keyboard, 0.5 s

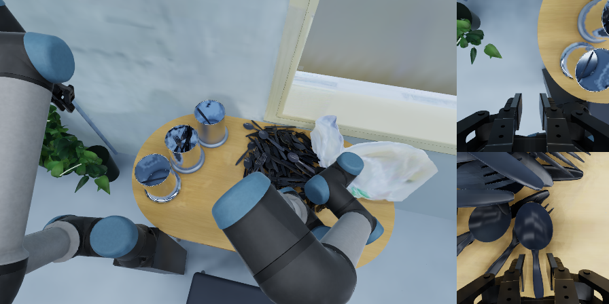R 344 945 265, -10 97 -21, 98 7 -16, 22. L -447 534 434, 0 100 -2, 97 0 -23, 20. Camera 975, 0 88 48, 100 -1 0

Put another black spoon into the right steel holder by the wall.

R> f3 s1
